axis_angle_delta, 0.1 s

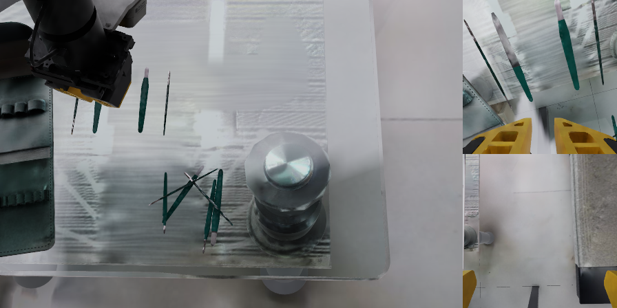R 279 -357 306, 49 0 -87, -3 -100 -1, 94. L 381 195 66, 0 0 -100, -30 -95 0, 15. Camera -5 1 696, 44 7 -89, 3 -100 -6

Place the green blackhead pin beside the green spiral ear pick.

right position: 0.0 0.0 0.0; rotation: 0.56 -0.56 -0.61 0.1
left position: -3.9 -4.5 1.6; rotation: -0.01 -0.08 -1.00 25.8; gripper: 1.7
